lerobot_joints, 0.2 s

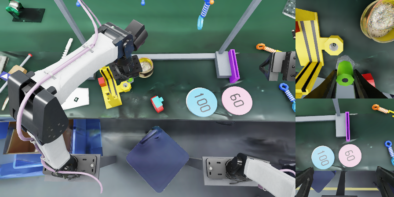R joints -13 76 90 -78 -7 -11, 281 -351 294, 45 3 -89, 0 -100 -3, 90. L joints -34 117 99 -71 0 -54, 332 90 112, 2 -2 -100, 35 -94 2, 23. Camera 55 3 715, 30 2 -95, 2 -100 -2
{"right_j1.pos": -12.8, "right_j2.pos": 75.7, "right_j3.pos": 89.9, "right_j4.pos": -78.2, "right_j5.pos": -7.1, "right_j6.pos": -10.6, "right_grip.pos": 100, "left_j1.pos": -33.7, "left_j2.pos": 117.3, "left_j3.pos": 99.2, "left_j4.pos": -70.5, "left_j5.pos": 0.1, "left_j6.pos": -54.0, "left_grip.pos": 26}

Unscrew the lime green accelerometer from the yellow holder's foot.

{"right_j1.pos": -12.8, "right_j2.pos": 75.7, "right_j3.pos": 89.9, "right_j4.pos": -78.2, "right_j5.pos": -7.1, "right_j6.pos": -10.6, "right_grip.pos": 100, "left_j1.pos": -29.8, "left_j2.pos": 123.7, "left_j3.pos": 106.3, "left_j4.pos": -72.9, "left_j5.pos": 0.3, "left_j6.pos": -47.3, "left_grip.pos": 0}
